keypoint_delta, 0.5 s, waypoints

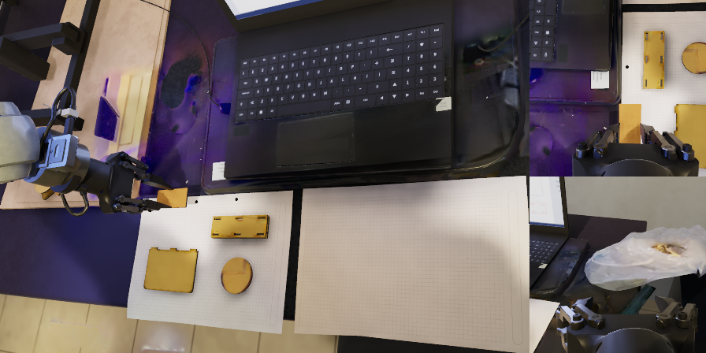R 157 539 122, -6 59 81, 100 -1 9, 89. L -539 656 263, 17 99 2, -9 4 -100, 30. Camera 716, -45 83 34, 88 48 0

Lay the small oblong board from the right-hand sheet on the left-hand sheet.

L473511476501498501501501480
